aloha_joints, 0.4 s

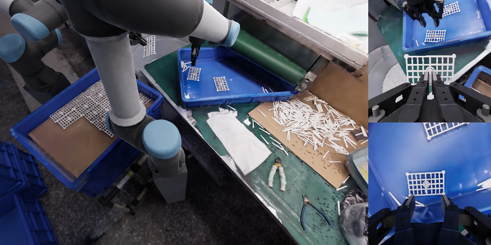R joints -224 -82 118 -124 -88 71, 467 -246 112, -3 3 -100, -93 -35 2, 43. L joints -194 -92 120 -142 -64 -17, 307 -79 246, 49 -30 -82, -80 -54 -27, 4. Camera -168 -582 729, 43 26 -87, 54 -84 1
[-3.393, -1.602, 2.096, -2.481, -1.112, -0.292, 0.05, -3.915, -1.436, 2.054, -2.163, -1.540, 1.233, 0.50]

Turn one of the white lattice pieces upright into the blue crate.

[-3.393, -1.602, 2.096, -2.481, -1.112, -0.292, 0.00, -3.903, -1.431, 2.061, -2.200, -1.565, 1.210, 0.50]
